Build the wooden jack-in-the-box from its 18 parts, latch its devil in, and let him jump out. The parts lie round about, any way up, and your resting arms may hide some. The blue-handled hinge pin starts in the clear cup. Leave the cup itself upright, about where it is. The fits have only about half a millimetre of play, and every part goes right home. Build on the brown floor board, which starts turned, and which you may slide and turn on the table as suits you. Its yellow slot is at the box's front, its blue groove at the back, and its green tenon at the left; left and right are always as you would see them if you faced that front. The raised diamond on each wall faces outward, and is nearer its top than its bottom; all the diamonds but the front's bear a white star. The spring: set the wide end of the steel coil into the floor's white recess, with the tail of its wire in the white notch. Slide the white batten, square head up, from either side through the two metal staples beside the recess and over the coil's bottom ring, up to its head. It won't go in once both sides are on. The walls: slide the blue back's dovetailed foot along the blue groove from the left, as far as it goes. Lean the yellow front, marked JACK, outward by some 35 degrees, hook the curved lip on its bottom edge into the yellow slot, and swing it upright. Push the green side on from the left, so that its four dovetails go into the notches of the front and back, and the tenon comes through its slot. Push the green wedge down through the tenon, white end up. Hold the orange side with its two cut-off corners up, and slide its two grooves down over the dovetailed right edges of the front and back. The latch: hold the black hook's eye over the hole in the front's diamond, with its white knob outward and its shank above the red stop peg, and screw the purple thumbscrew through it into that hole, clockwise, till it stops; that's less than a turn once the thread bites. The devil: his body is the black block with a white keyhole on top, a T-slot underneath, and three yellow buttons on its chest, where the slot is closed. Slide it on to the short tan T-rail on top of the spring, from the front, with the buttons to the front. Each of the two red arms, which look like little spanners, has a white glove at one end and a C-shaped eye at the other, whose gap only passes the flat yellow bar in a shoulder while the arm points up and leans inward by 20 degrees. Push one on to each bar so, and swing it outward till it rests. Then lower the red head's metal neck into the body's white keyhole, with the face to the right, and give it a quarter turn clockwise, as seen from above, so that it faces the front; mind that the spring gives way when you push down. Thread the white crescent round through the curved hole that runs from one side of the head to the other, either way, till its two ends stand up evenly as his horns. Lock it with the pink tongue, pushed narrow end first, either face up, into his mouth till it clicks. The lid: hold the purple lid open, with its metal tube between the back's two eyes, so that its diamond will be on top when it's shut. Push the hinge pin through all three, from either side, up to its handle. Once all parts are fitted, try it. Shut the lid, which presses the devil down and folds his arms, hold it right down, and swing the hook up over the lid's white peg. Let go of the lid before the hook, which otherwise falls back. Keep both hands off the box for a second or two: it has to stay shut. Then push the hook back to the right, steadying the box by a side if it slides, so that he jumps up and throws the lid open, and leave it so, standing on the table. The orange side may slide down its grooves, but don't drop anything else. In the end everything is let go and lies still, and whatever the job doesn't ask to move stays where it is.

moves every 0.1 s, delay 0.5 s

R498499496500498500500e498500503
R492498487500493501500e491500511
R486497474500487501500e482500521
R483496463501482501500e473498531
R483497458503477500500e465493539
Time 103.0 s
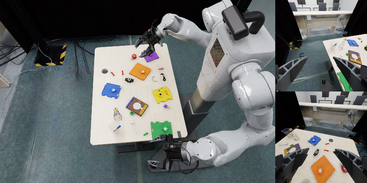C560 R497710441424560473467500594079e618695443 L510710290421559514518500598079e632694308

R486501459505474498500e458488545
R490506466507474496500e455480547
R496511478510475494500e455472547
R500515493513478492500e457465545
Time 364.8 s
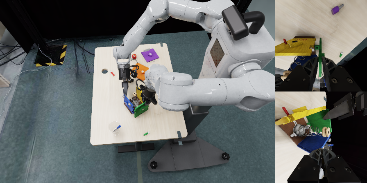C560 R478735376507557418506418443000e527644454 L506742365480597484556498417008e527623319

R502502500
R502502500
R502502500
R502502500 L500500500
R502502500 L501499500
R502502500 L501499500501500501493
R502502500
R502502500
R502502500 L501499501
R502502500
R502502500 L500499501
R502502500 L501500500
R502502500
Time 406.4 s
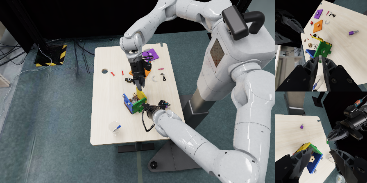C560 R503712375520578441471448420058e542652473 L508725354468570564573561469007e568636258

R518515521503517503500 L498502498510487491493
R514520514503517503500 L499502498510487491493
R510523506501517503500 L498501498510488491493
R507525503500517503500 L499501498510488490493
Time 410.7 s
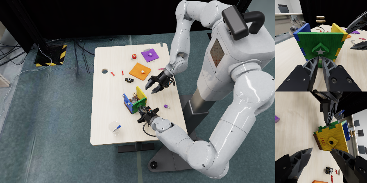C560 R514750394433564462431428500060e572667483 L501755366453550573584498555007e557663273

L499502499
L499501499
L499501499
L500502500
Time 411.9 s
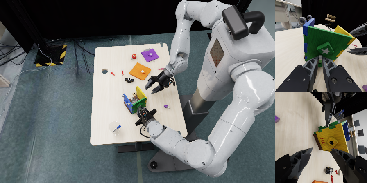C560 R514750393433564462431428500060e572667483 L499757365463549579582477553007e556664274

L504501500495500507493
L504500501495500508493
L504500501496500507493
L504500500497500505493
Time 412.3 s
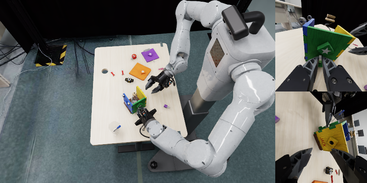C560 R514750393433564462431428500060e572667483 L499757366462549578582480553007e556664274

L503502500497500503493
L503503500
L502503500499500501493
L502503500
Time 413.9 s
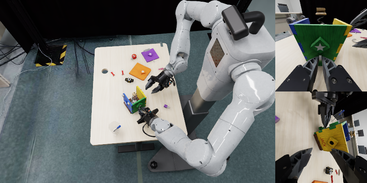C560 R514750393433564462431428500060e572667483 L500759366453549573584499555007e557665275

L504506497
L504506497
L504506497
L504506497
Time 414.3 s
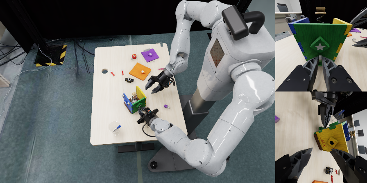C560 R514750393433564462431428500060e572667483 L500759366453550573584499554007e556665275

L504506497
L504506497
L504506497
L504506497
L504506497
L504506497
L504506497
L502503499
L500500500500500500493
L500500500500500500514
L500500500500500500508
L500500500500500500505
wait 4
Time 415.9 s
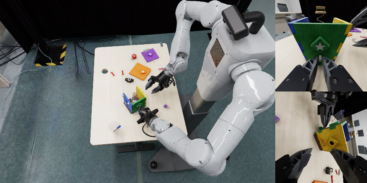C560 R514750393433564462431428500060e572667483 L500760367453550573584499554013e556665275

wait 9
R500488500 L502498496
R500476500 L504496493
R498468501 L506494492
R498469501 L506493493
R499473501 L505494494
R499478501 L504495495
R499485501 L503496497
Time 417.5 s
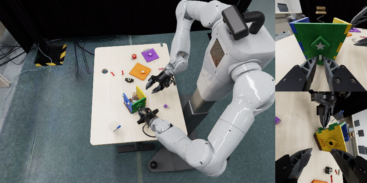C560 R515747393434564462430428500060e572666484 L500759365453550573584499555015e557665274

R498487501500500500489 L503497497
R499489501500500500489 L502497498
R499490501500501501493 L502498498
R500492501 L502498499
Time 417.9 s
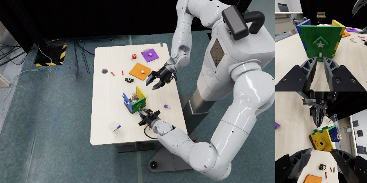C560 R515736393434564462431428500060e572661487 L502757362453550573584499555015e559663272

R500494501 L502498499
R499495502 L501498499
R499494502
R499494502 L501499500
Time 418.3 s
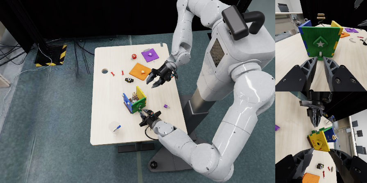C560 R515731393433564462431428500050e573658488 L503756361453550573584499555015e560662270

R499495501 L502498500
R499497501
R499498501
hold
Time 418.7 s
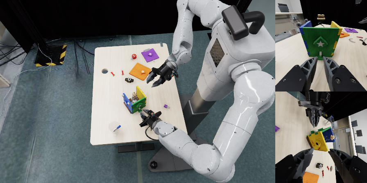C560 R515729393433564462431428500049e573657488 L504756360453550573584499555015e560661270

hold
hold
hold
hold
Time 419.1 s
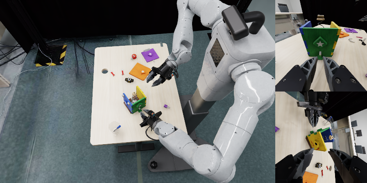C560 R515728393433564462431428500049e573657488 L504755360453550573584499555015e561661269

R500504501501499499500e499499500
R500513503503498496500e496498499
R500524508505497492500e492497499
R499533512507496489500e488496498
R497538518509495486500e484494497
R495539526510495484500e482492496
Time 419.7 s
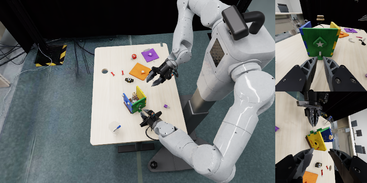C560 R514728393433564462431428500049e572656488 L504755360453550573584499554015e561661269

R490536534511496484500e480489496
R488531542513497484500e479487495
R486523547513498484500e479485495
R484514551513499484500e481483496
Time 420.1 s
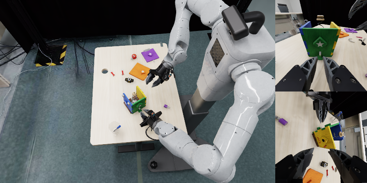C560 R515739398445576465421439491049e569655488 L504755360453550573584499554015e561661269

R483505553513501485500e483482496
R483497552511502487500e485481496
R484491547509502489500e488481497
R486488541508502491500e491484497
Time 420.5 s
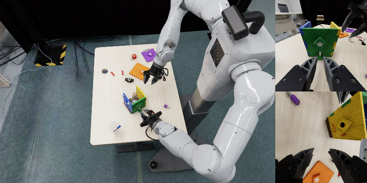C560 R514753412470592477409465478049e562650487 L504755360453550573584499554015e561661269

R489489530506502494500e493488498
R493493518504501497500e495493498
R497497507e497497499
hold
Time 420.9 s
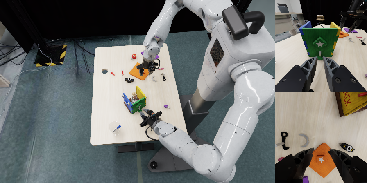C560 R510755433492599492403490476049e556643485 L504755360453550573584499554015e561661269

hold
hold
hold
hold
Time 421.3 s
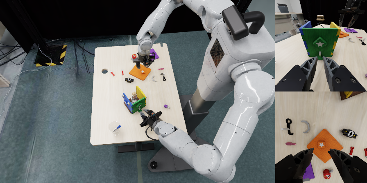C560 R507752444499600500402499478049e553639485 L504755360453550573584499554015e561661269

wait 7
R500507500
R500514499
R502519499
R502519499499500499500
R502517500
R501512501
R501509500
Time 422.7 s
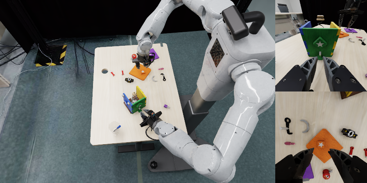C560 R506753444499600500403499477049e553639484 L504755360453550573584499554015e561661269

R501508499
R501508499
R501507500
R501505500
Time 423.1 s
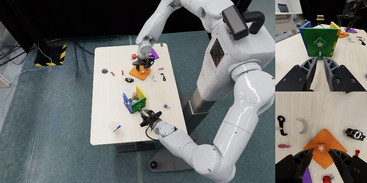C560 R506760444500600499403500477049e550642482 L504755360453550573584499554015e561661269

R501505500
R501505499
R501506500
R501504500
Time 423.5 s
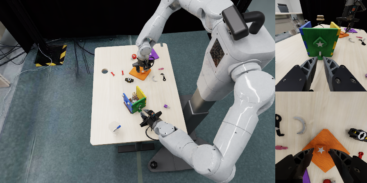C560 R506763444500600499403500477049e549643481 L504755360453550573584499554015e561661269

R501502500500500499460
R501501499500500499460
R501500499500500500465
R500500500500500500471
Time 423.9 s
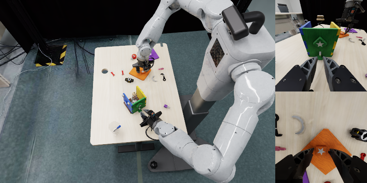C560 R506765444500600499403500477049e548644480 L504755360453550573584499554015e561661269

R500500500500500500471
R500500500500500500471
hold
hold
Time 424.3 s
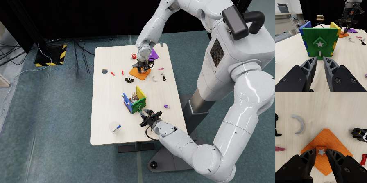C560 R507765444501600500403501477030e548645480 L504755360453550573584499554015e561661269

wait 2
L500498500499502501511
L501495500497504502511
L503489499494506505507
L504485500493509508500
L505482500492511509500
L505481500491512510500
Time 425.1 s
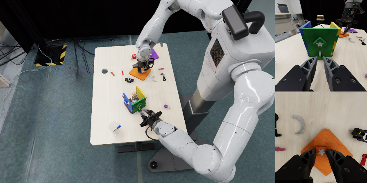C560 R507765444501600500403501477030e548645480 L504755360453550573584500554017e561660269

L505480500491512510500
L506480500491512510500
R500496500 L506479500492512510500
R500491500 L506479500492513510500
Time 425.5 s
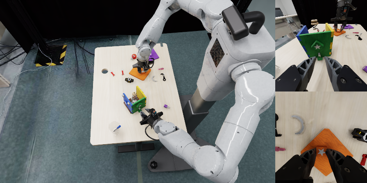C560 R507765444501600500403501477030e548645480 L506751360457553573589512544026e561656267

R500482498499501500490 L505480500492513510500
R500475495498503500490 L505480500493513510500
R501472485495506500490 L506481500493513510500
R502472476493508500490 L505481499493512509500
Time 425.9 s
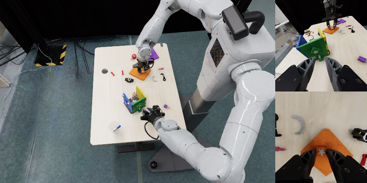C560 R507765443501600499403501477030e548644480 L508744360462557573592530525026e562650264

R502481482495506500490 L503487500496508506500
R503483480494507500490 L502488500496507505500
R506482474492510499490 L505488500495510506500
R504483475492508499490 L503487500496509507500
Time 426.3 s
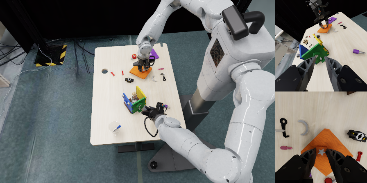C560 R508758442502600498402501480030e550642482 L511736359467560573589545503026e564643261

R505483475492508498490 L503487500496509507500
R506481472491511498490 L505486500496510507500
R505482475492509498490 L503486500497509506500
R505483476493508498490 L504487500496509506500
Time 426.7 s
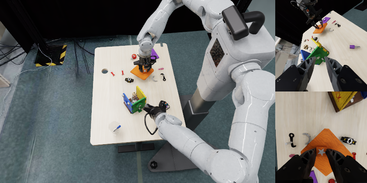C560 R510750433502599489400501491030e553640485 L513731359471563572584553487026e565639260

R506481472492510497490 L504486500496510507500
R506483474492508497490 L504487500497509506500
R505483475492508497490 L504488499497509506500
R506481473492510496490 L504486500496511507500
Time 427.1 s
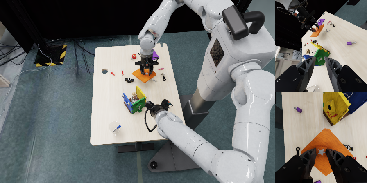C560 R513744422503597476400504504030e556639486 L514725359475564572575560472026e567636259

R506483475493508497490 L503487500497510507500
R506483475493508496490 L503486500497510507500
R507481472492509495490 L504486500497511507500
R505483475492507496490 L503487500498509506500
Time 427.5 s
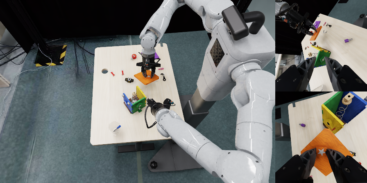C560 R516737411504594466402510516030e557640487 L516720359479566572565565460026e569633258

R506483475492507496490 L503487499498509506500
R506481471492509495490 L504485500497511508500
R506482474493507495490 L502486500497510507500
R507482474492507495490 L503486500498510506500
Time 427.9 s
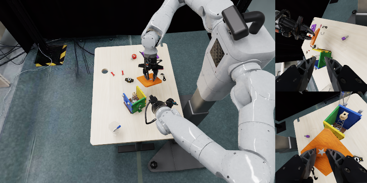C560 R519730400504589455406518528030e558640487 L518715358483568572551568447026e571631257

R507482473492508494490 L503486500498511507500
R507483474493506495490 L503487500498509507500
R505485478494505496490 L502489500498508506500
R504487481494504496490 L502491500499507504500
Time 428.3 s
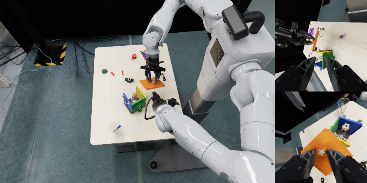C560 R521723390505584445411529536030e558641487 L520710358487569571536570438026e573629256

R503489484495503497490e495497497 L501492500499506503500
R501492488496503498490e495496498 L501494499499504503500
R501493491497502498490 L500495499499503503500
R501495493498502498490 L501496500500503502500
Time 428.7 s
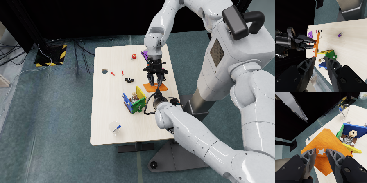C560 R524717380505578437418539542030e556642486 L521705358491570571520571432026e574627256

R501495493 L500497500
R501495494498501499490 L500498500500502501500
R500495494 L500498500
R500495494498501499490 L499497500499502502500
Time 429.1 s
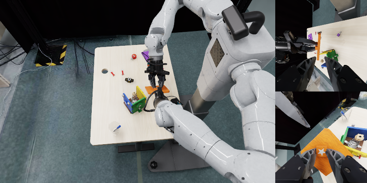C560 R525713375506573432422546543030e555642485 L522703358493571570512571430026e575626256

R500495494 L500497500
R500496495498501500490 L501497500500502501500
R499497496
R499498498
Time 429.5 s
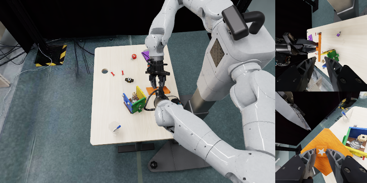C560 R526712372506572431424548544030e554642485 L522702358494571570509571430026e575626256

R499498499
R499498499
R499498499
R498498499
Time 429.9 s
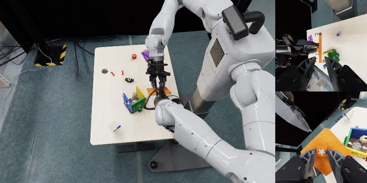C560 R527711371506571430425550544030e554642484 L523701358495571570506570429026e575626256

R498498499
R499498499
R499499499
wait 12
L499504504
L498508508
L500512511499500500500
L500512510
L501510509
L501507506
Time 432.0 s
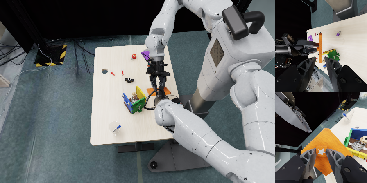C560 R526710370506570429425550544030e554642484 L522701358494571570505571429026e574626256

L501506505
L500506505
L501506505
L501505504
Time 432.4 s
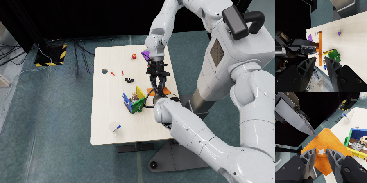C560 R526710370506570429425550544030e554642484 L521704362494571570505570429026e570626258

L501504503
L500504503
L501504504
L501504504
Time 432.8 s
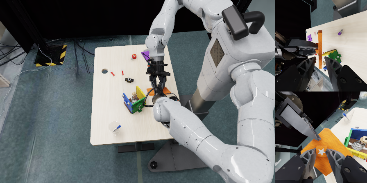C560 R526710370506570429425550544030e554642484 L521707364494571570505570429026e567626259

L501503502499500500474
L501501501499500500474
L502500501500500500487
L501501500500500500491
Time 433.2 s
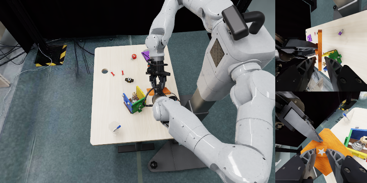C560 R526710370506570429425550544030e554642484 L521708365494571570505570429026e566626260

L501501500500500500491
L502501500500500499491
L502501500
L502501500
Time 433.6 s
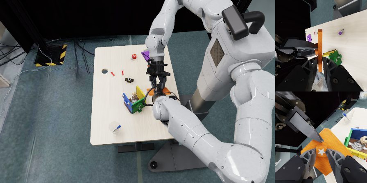C560 R526710370506570429425550544030e554642484 L521708365493572569505570429010e565627260

L502501500
L502501500
L501501500
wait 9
R500500500500500500514
R500500500500500500510
R500499500500500500508
L498498501
L498498501
L498498501
L499498501
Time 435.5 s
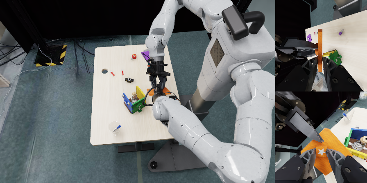C560 R526710370506570429425550544035e554642484 L521709365494572569506570428010e565627260

L499498501
L499498501
L498498501
L498498501
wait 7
R499498503
R499496505
R498490510
R499486514
R492487516500501501521
R487491516500501502521
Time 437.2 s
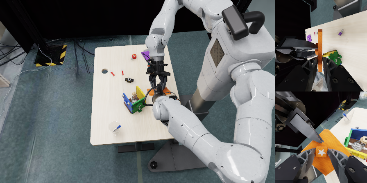C560 R526710371506570429425550544039e554642485 L521709366494572569506570429010e565627260

R476501515500501503512
R468510514500501503500
R473511509500501503500
R476514509501502504500
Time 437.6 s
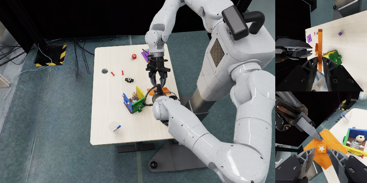C560 R526706375506570429425550544043e557640487 L521709366494572569506570429010e565627260

R474517510500502506500
R477516510500501506500
R482517514501502509500
R483517517501504514500
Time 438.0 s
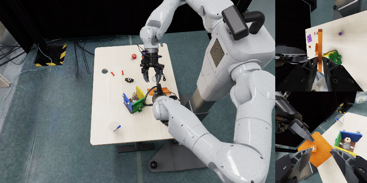C560 R517706381503570429424547544059e559639488 L521709366494572569506570429010e565627260

R486518522501505516500
R490517522500504516500
R495518519500504516500
R499518516501505516500
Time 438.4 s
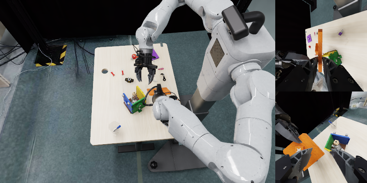C560 R507711385494570429420540546059e558640487 L521709366494572569506570429010e565627260

R506518511501505516500 L499493500498500499491
R510517507500504516500 L497486501497499499491
R514518505500504515500 L491476506494498498491
R514518505500504515500 L487472509491496496491
